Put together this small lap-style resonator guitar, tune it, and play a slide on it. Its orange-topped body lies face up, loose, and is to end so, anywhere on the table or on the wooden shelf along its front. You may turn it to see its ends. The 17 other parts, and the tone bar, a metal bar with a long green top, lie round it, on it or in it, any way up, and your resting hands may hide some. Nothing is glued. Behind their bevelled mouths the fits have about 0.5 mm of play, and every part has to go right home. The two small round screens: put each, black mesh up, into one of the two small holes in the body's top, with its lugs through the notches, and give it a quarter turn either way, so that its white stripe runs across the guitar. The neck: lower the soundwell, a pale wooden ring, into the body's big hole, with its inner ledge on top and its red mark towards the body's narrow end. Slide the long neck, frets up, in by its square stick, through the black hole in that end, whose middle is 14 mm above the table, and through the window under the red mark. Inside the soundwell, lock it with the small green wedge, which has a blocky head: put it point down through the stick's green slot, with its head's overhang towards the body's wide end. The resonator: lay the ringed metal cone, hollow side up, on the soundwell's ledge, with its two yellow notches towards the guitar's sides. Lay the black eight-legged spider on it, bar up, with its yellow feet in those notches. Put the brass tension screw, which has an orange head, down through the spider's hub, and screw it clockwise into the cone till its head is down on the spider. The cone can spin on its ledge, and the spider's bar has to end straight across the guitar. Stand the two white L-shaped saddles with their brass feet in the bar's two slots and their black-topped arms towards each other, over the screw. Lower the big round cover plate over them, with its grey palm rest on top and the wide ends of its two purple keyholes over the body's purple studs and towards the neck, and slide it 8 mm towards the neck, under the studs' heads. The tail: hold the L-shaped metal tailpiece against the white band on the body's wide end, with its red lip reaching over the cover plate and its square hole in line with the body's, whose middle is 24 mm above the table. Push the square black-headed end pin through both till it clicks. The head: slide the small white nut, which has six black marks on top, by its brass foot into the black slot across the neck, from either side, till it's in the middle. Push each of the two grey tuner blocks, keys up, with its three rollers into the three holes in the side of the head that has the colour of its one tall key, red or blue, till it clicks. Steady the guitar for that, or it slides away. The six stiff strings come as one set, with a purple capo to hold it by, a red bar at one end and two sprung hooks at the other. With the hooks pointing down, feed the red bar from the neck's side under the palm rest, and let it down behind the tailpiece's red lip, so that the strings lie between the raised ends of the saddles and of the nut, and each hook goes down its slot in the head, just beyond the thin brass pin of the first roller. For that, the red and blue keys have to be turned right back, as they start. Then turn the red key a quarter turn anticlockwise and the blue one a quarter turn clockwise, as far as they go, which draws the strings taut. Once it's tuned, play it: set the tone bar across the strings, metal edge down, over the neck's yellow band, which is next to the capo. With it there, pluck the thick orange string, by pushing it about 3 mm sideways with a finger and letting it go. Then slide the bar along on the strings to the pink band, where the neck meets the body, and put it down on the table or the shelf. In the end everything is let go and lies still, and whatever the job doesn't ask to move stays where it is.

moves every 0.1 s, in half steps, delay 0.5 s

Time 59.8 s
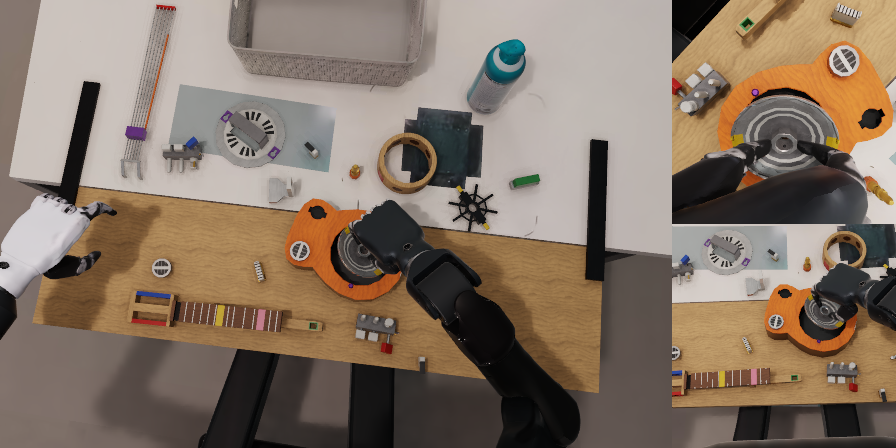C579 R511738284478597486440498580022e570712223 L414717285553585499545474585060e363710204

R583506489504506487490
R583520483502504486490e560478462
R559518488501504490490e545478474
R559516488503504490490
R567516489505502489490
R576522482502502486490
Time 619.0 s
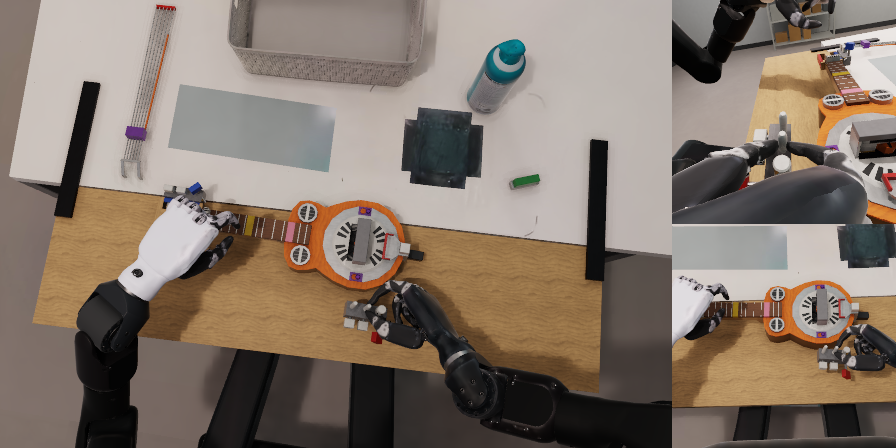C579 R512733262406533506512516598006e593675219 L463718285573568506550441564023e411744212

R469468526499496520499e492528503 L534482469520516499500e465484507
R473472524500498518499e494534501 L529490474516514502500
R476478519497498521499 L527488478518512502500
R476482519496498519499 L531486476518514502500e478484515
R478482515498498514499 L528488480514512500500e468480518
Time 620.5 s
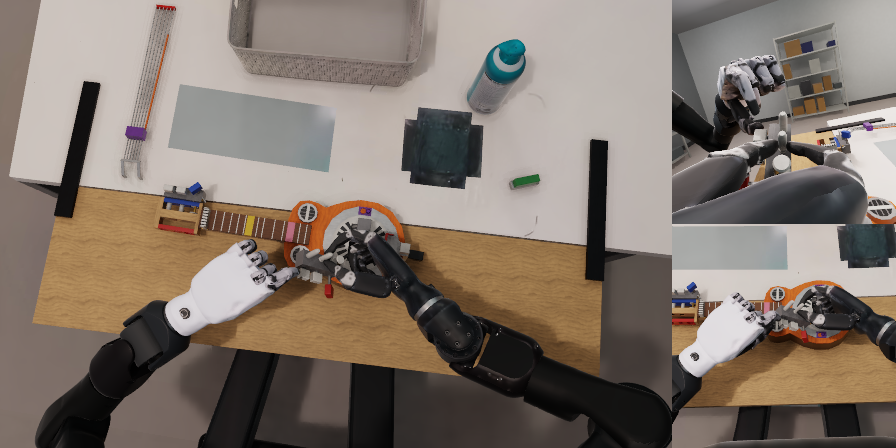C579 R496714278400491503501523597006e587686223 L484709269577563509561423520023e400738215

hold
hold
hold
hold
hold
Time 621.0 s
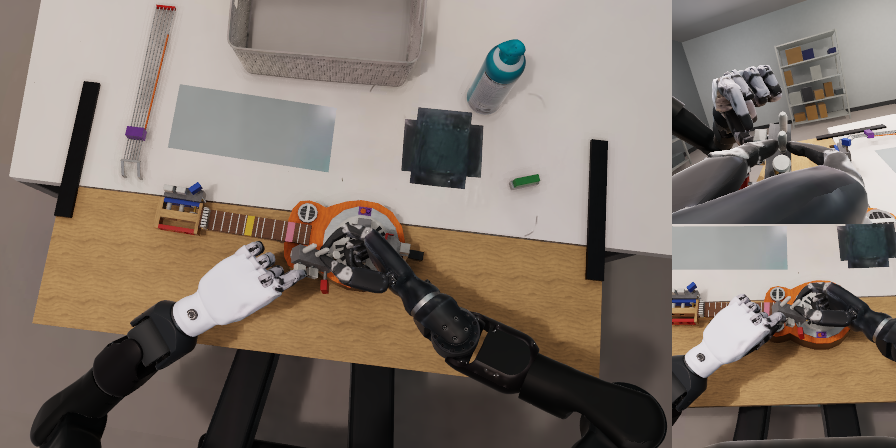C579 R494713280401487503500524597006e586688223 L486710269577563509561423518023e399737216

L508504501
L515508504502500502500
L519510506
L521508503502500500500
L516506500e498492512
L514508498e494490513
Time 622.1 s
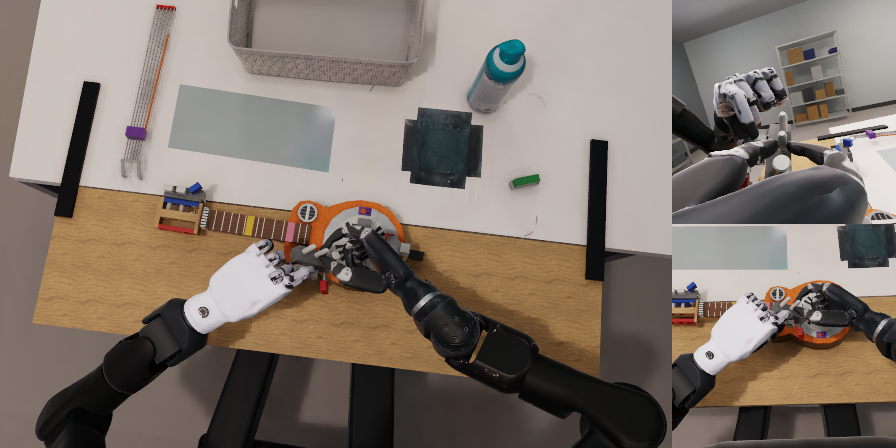C579 R494713279401487502499524597006e586688223 L490712270577563511561423518023e401737217

L504500499
hold
hold
L502500500502500500474
L502500500502500500474
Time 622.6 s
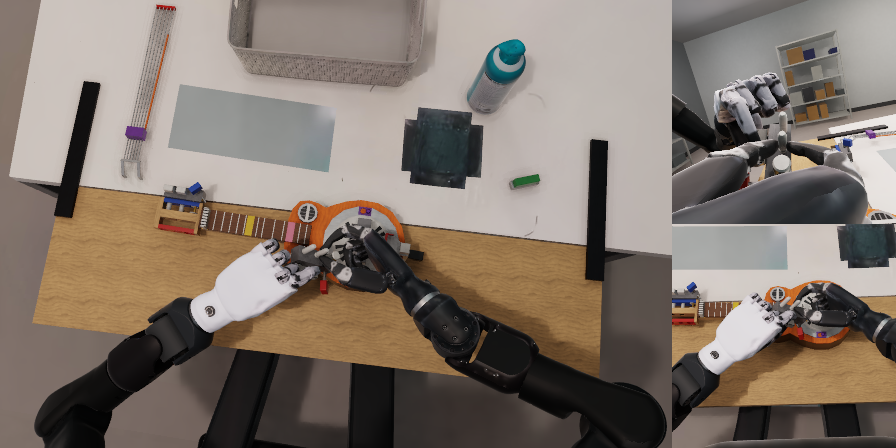C579 R494713279401487502499524597006e586688223 L491714270576564511562423518023e401737218

L502500498500500500494
L502498498500500500495
L502500500500500500495
L502498500500500500495
L500500498
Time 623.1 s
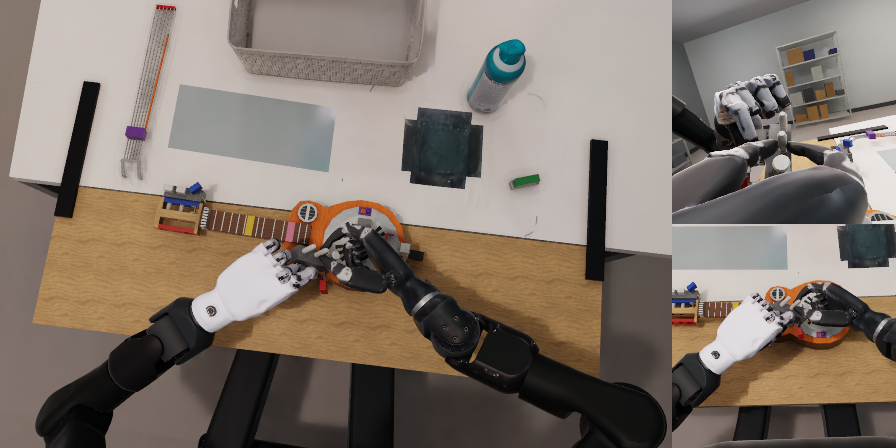C579 R494713280401486502499524597006e586688223 L492714270576564511562423518009e401737218

hold
hold
hold
R500500500500500500519
R500500500500502500519
R500500500500500500511
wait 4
R508500499
R516500500
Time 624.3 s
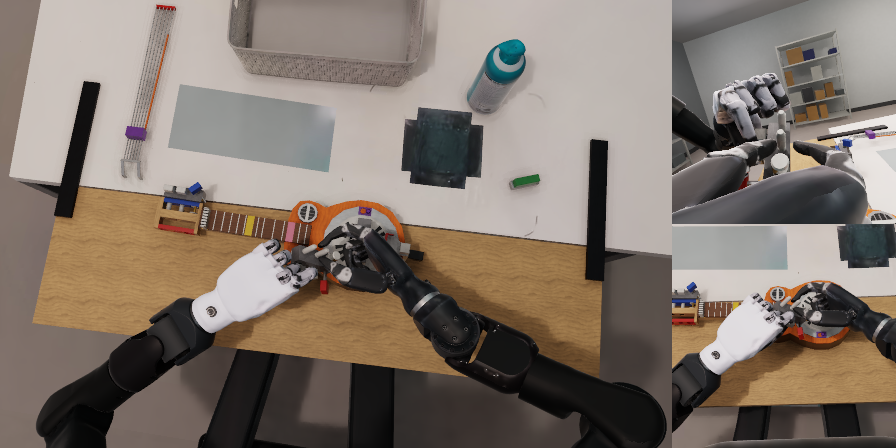C579 R494713279401486503499524597015e586688223 L492714270576563511561423517009e401737218

R524504501
R529504502
R526502501
R518500502e512512482
R516500502e510514483
R518504502
R520506499
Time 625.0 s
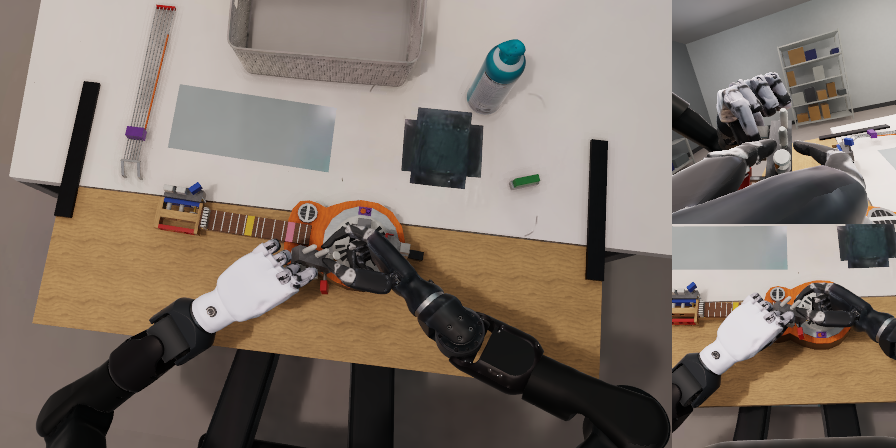C579 R496713279401486502498524597015e587688222 L492714270576563511561423517009e401737218

R522506501
R519502504
R512500502
R504498501
hold
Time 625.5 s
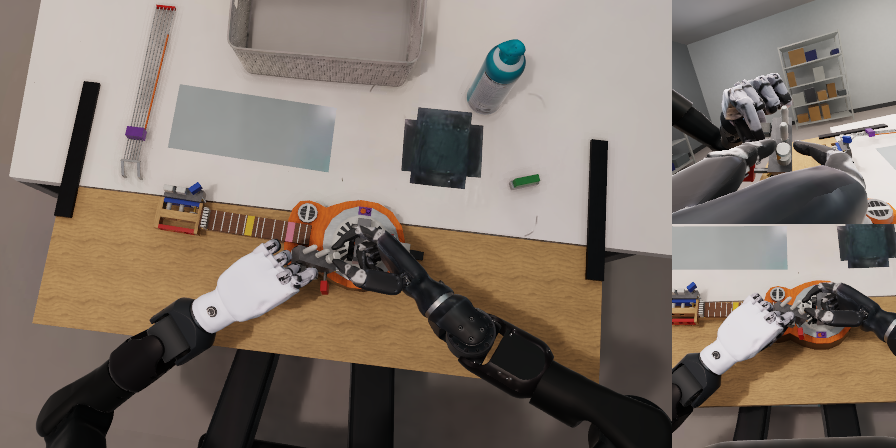C579 R500714279401486501498524597015e589690219 L492714270576564511562423518009e401737218

hold
hold
hold
hold
hold
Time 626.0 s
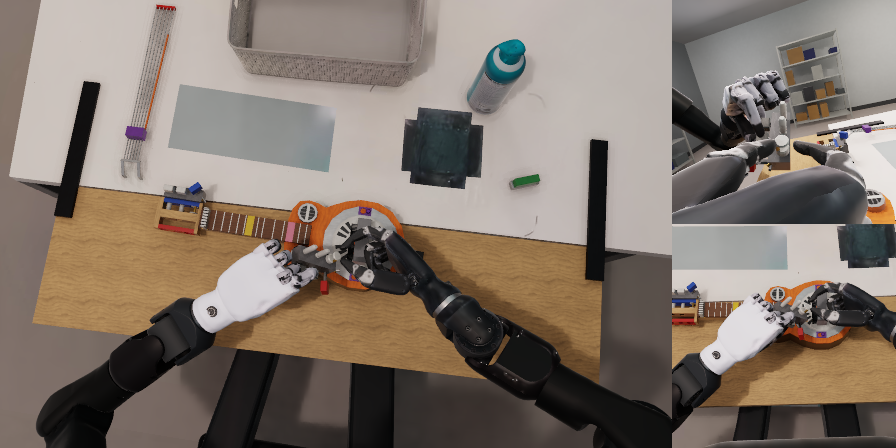C579 R502714279401486502499525597016e590689218 L492714270576564511562423518009e401737218

R500506502504492487540
R499514504509484475540
R499516508512482468524
R497514510514480468507
R495514509512480468500
R495514511512480468500 Le493492507
R491514509512480468500 L478510503487496496495e479494491
R491514509512480468500 L454520506473492493495
R491514509512480468500 L437528512465486493495
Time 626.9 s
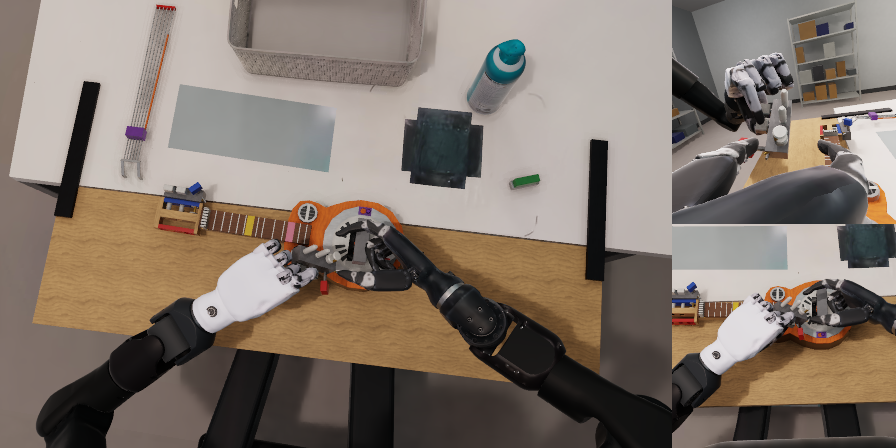C579 R502717279400502491492519598054e590686220 L492714270576564511562423518009e401737218

R491514509512478468500 L433534511465486493495
R491514509512478468500 L435534509465486493495
R491514509512480468500 L435534509463486493495
R491514507512480468500 L435532511463486493495
R489514508512478468500 L435532511465484493495
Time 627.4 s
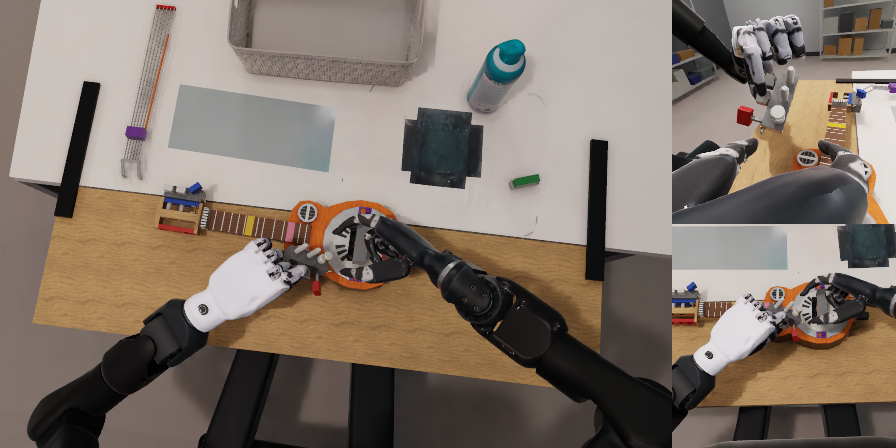C579 R502721281408530476479513597055e586678226 L487716271578562506558424528009e398736216

R489514508514478468500 L433532511465484493495
R489514508514480468500 L435534509465486493495
R489514506512482468500 L433534511465486495495
R491514505512482466500 L433536511463486495495
R491514505512482466500 L433534511463486493495
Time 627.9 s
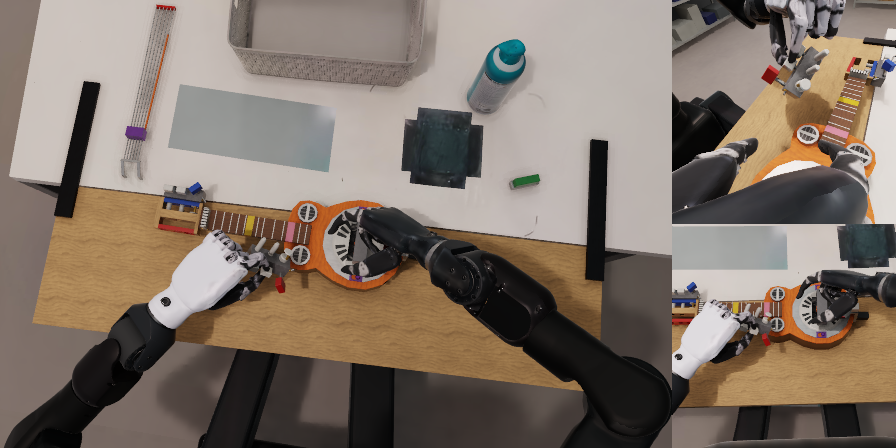C579 R501726282425556465464511593055e579671232 L473723273583555495548433556009e390736208

R489514506512480466500 L433534511463486493495
R489514506512480466500 L433534511463486495495
R489514506512480468500 L431532511463486495495e485494480
R489514506512480468500 L433532511465484493495e488494483
R491516505512480468500 L435530513467484492495
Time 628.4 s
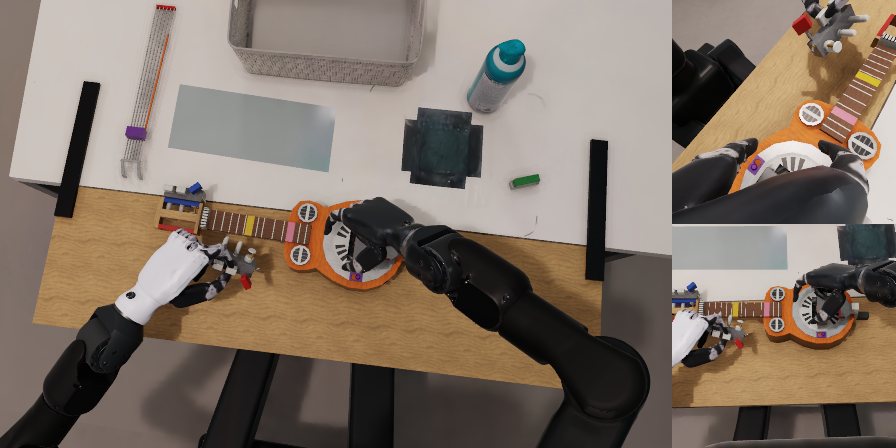C579 R500731283450577461452513587055e570665237 L458729275588546488537450579009e383734201

R490510503507486479500 L457522508477490497495
R490508501506488483500 L463518509482492498495
R496510503508488483500 L467516506479494495495
R496510503508490483500 L463518509479492497495
R494508501506492485500e463480507 L467514508484492498495
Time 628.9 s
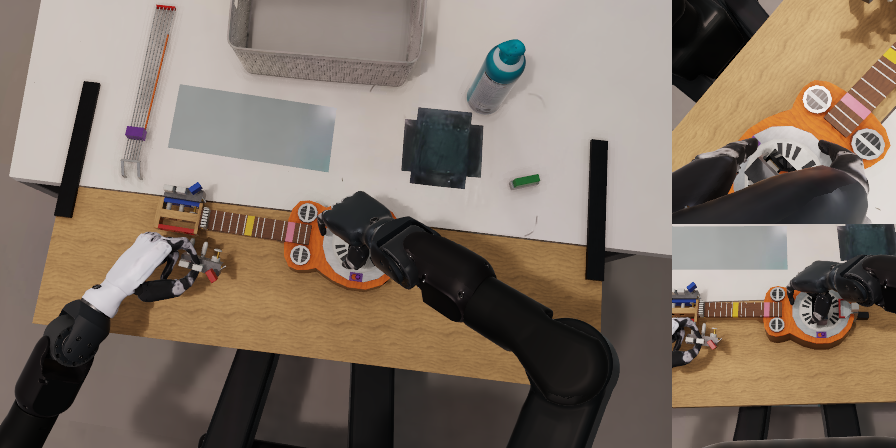C579 R499735284479591464443519580055e560659242 L444737277592535485525475594009e379731197

R496510501503494490500e467484506 L479508511490496497495
R494510503503494494500 L485506512492496497495
R494512503503496496500 L486504516494496499495
R496514501503496496500 L488504514494498499495
R496514501 L488504514494498499495
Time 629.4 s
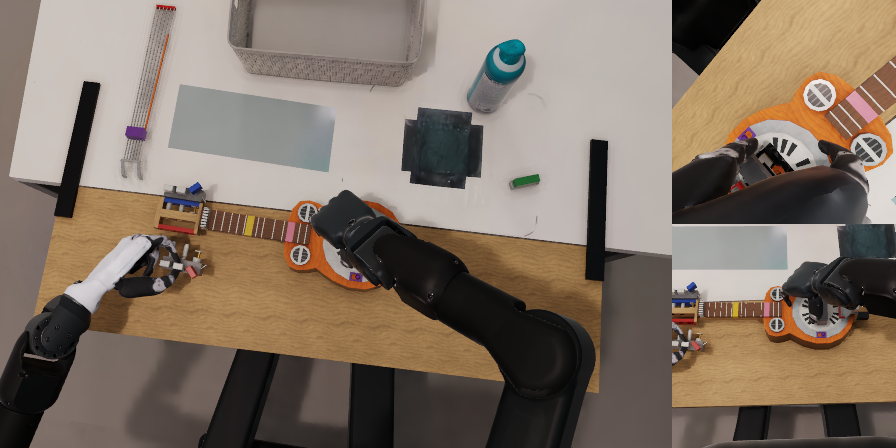C579 R498738284496595468438523575055e553657244 L435741278594529485518491598009e376729197

R498514502501498496500 L488504514494498499495e490484515
R499512504 L491502511e487484512
R498506502 L493502507
Re488492502
Re490492501
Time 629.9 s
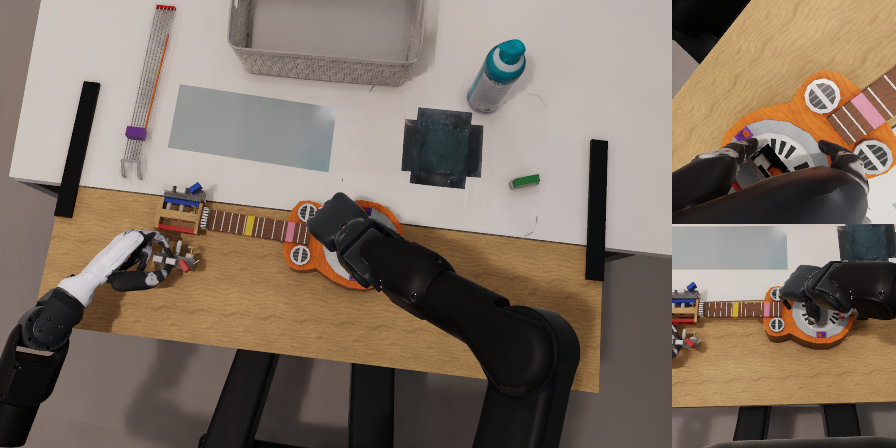C579 R498740284503595469437525573055e548656245 L432743281595527485516497599009e376728198

hold
R496498501
hold
hold
hold
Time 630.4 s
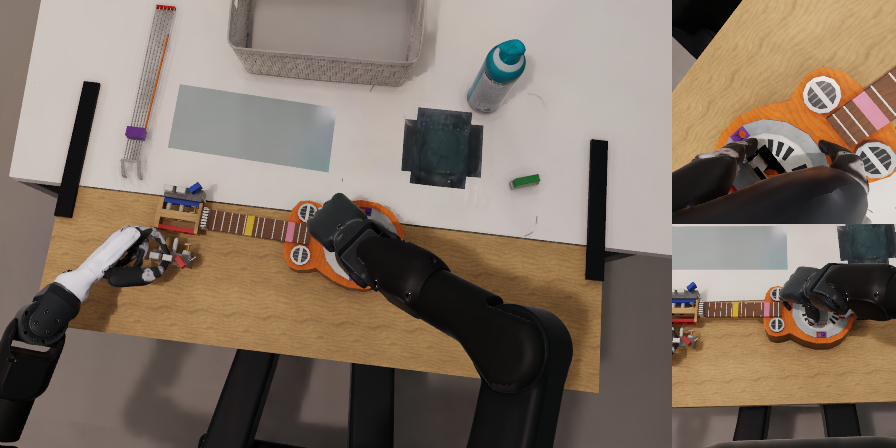C579 R498742284505595469437527573055e546656245 L430744282595526485515500599009e374726200

hold
R498506500
R496510503502502502500
R496512503
R502512500
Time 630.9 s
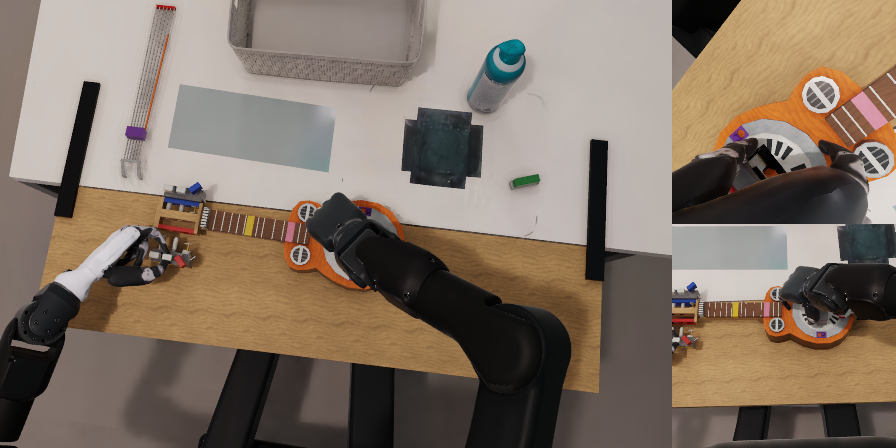C579 R498742285505595470436526573055e546656245 L430743282595526485515500599009e374726200

R505516491496500499500
R508522487494500497500e490502501
R512526482493500495500e488504502
R514532480493500493500
R515536476491500493500
R515536478491500493500
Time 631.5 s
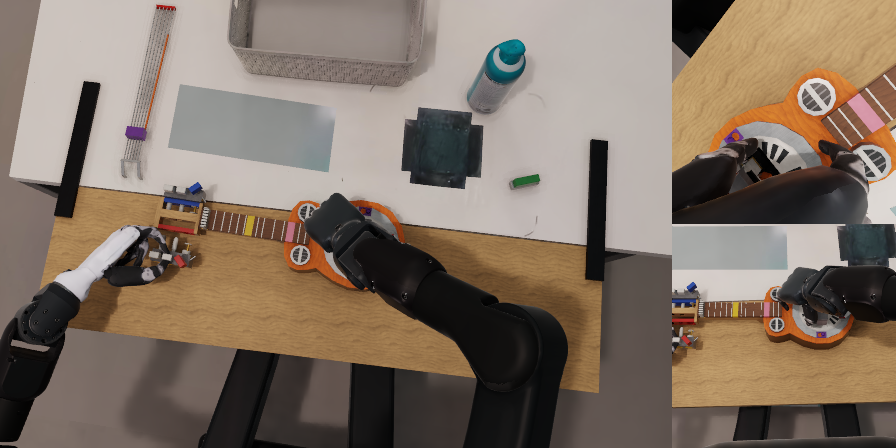C579 R497743285504596471437525573055e545657245 L430743282595526485515500599009e374726200

R517540474489500493500
R518544471489500493500
R520548467487500492500e486516504
R520552465487500492500e484516504
R521554463487498490500
R521552463487498490500
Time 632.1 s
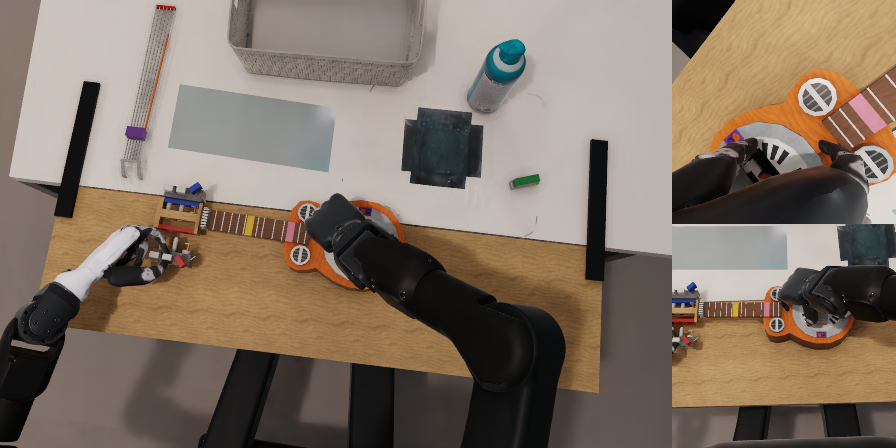C579 R497744285503595470437525573055e544656245 L430743282595526485515500599009e374726200

R521552463487500490500
R521552463487500490500
R521552463487498490500
R521554463489498489500
R521552463487500490500
